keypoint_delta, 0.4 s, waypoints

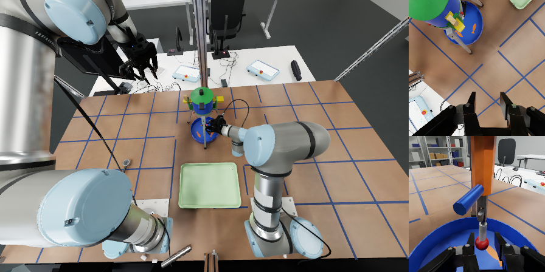R -38 735 426, -77 40 50, 54 0 84, 32. L -266 364 457, 0 100 5, -69 3 -72, 39. Camera 813, -5 91 41, 100 5 0

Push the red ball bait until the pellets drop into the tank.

R507496494522507538531506520 L500500500497500497503500503
